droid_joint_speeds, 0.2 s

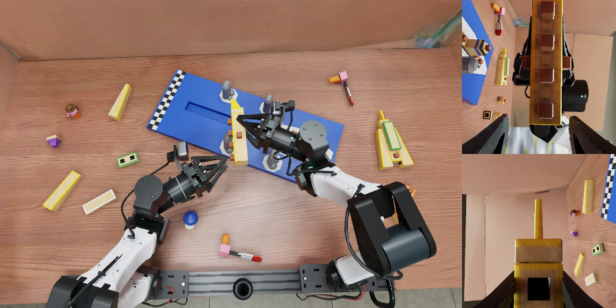R joints 18 99 40 57 -44 90, 376 -6 226, 47 88 -3, -2 -2 -100, 32. L joints -16 70 15 53 43 -90, 270 47 222, 50 -86 -3, 3 -1 100, 51. Camera 32 32 909, 36 -1 -93, -4 -100 0

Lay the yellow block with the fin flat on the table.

[0.00, 0.00, 0.00, 0.00, 0.00, 0.00, 0.81, 0.01, 0.00, -0.01, 0.00, 0.01, 0.00, 0.45]
